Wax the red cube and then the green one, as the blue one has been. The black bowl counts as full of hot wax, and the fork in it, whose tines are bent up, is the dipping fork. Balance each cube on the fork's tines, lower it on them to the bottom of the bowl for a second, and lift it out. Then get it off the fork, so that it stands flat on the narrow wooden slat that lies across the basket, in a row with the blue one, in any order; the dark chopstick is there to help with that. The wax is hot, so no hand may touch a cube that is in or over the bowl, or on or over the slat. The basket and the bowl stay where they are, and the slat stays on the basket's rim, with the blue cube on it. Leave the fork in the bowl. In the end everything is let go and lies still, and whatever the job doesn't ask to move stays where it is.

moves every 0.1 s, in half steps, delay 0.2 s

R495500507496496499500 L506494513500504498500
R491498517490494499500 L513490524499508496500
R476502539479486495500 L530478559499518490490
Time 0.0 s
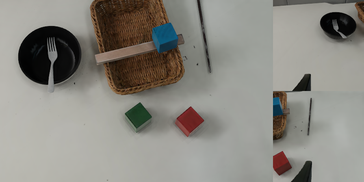C570 R581659286489552585599505510101 L433658262499550587600499502101

R461500559473478494500 L547466590501526482490
R438508580465470491491 L561464624502528474484
R420518591459464488491 L568468645503526468488
R404540593458460484490 L564488657503516468484
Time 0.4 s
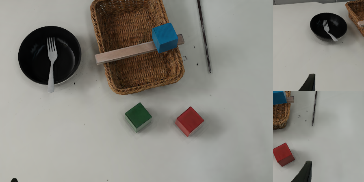C570 R576662294483566573598504520097 L438655274512553584599493491087

R392558589458460482494 L559504660500506470489
R388580575461464478492 L548536655495494477484
R386594562463464476494 L537560647493486481488
R389610540467466477494 L526590629489480490484
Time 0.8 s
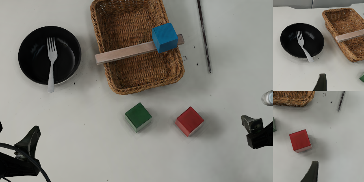C570 R559672307476585547591503541085 L448658298526553580596478483066

R391620526469466477500 L515608615488476500489
R407618511473470478500 L503628593488472512488
R419608502477474480500 L493640578487470522493
R444580498486480486500 L478638551487472531495
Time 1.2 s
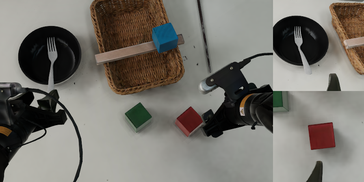C570 R542692311483596523582501558080 L452678317519561577597475496047

R460556498491486491500 L469634534487472534500
R478528501497492495500 L471602518491480531500
R487510504 L475574508496486528500
R493502507 L483536506500492516500
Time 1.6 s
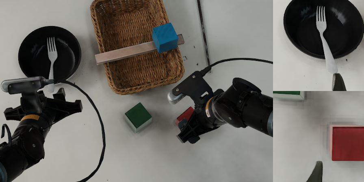C570 R535703309488598513576501565080 L449701323497570572599493511043

R495500507 L493514505501496508500
R495500505 L497502504
R495500505
R497500506
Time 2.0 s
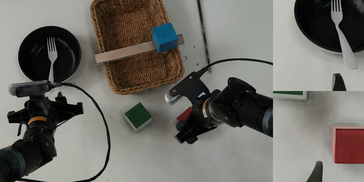C570 R535703309488598513576501565080 L447705323491570571599500513043

R497500504
hold
hold
hold
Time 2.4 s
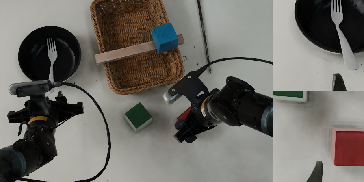C570 R534703310488598513576500565080 L447705324490570571599500514043

hold
R500510502 L499504506
R497522506 L499508510
R497546510 L497516522
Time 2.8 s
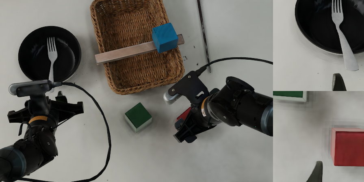C570 R534704310488598514576500566080 L447705324490570571599500514043

R496566512498502498500 L491522531
R499576508 L490526539
R503576507 L488526541
R505556505 L491520533
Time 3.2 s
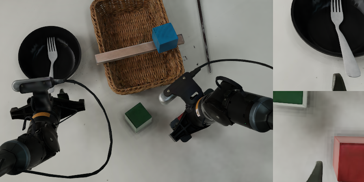C570 R532712312488598514575500566080 L446709328490570571599501513043

R506540501 L492514525
R508522499500502500460 L496506514502498498460
R511512496498502498460 L497502508502498498460
R513508496498502498474 L495500503502498498472
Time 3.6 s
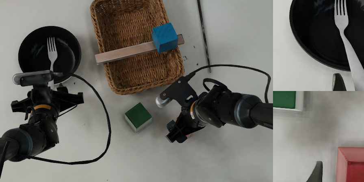C570 R531719313488598514575500566066 L445712332489570571599501514028

R513506494498504498492 L498498502500498498485
R513506494498504498492 L498498502500498500485
R511506494496502497492 L498498502500500500485
R509498493 L498490500
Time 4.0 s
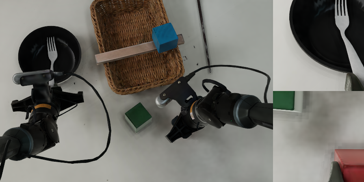C570 R531719314487598515575500566049 L445712332489570571599501514016

R507490493 L496482497
R491470491498496498490 L497464490500502500490
R473448490500492500490 L501448480502506500490
R435422488501484504490 L506446458502518500490
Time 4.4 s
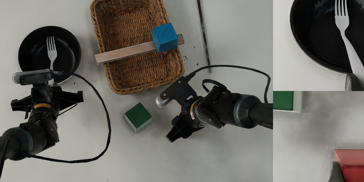C570 R532719313489598514575500566049 L445710332489569571599501514016

R400406489505478509490 L511450439502528502490
R374408488503474508490 L527458415500542500490
R363418486503472507490 L539460401498552500490
R354442487500472502490 L554470381486558498490
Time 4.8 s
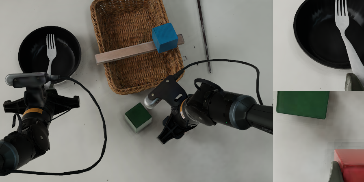C570 R520708311487598513568500573049 L446701325498567574600501502016

R350464486498472500490 L562478366478560501490
R364484488498476498490 L559496357464556509490
R378492488498478498490 L554508354458552514490
R413496489498482500490 L539516374459540516490
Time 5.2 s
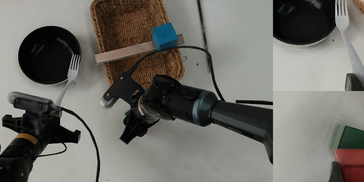C570 R496702311485598511557499582049 L455695306521573565595500470016

R437496491498486500490 L523516396465530517490
R465492491498492502490 L509510437480516513490
R479488493 L502502470491508507490
R487486492 L501496490
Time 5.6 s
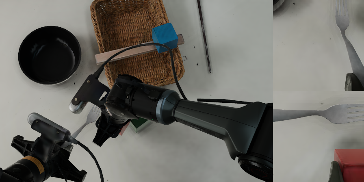C570 R485704310485598510551499586049 L461698289525586545588500452016

R489484494 L501494496
R489484494 L501494496
R489484494 L501496496
R491488495 L500498498
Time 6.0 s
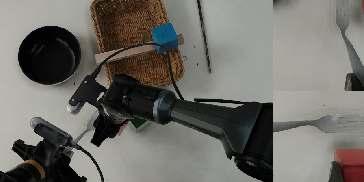C570 R485704310485599509550499586049 L461698288524586544588500452016

R495492495
R498494498
R498494500
R500494502
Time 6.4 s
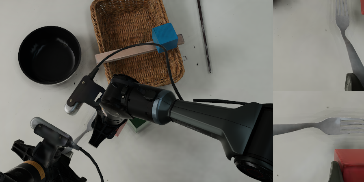C570 R484703309485598509550500587049 L461697288524586544587500451016

R500496502
hold
hold
R493498505
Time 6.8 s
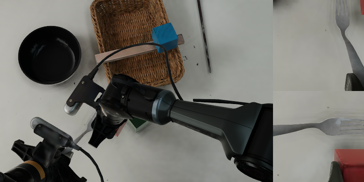C570 R484703309484598509549500587049 L461697288525586544587500451016

R487500508
R469504516502500502490
R458514522
R454526524
R456530522500500498490
R471532516
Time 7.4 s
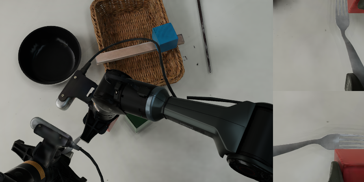C570 R477702313482598510550500587049 L461697288525586544587500451016

R482532510
R493528505
R498522502
R500518500
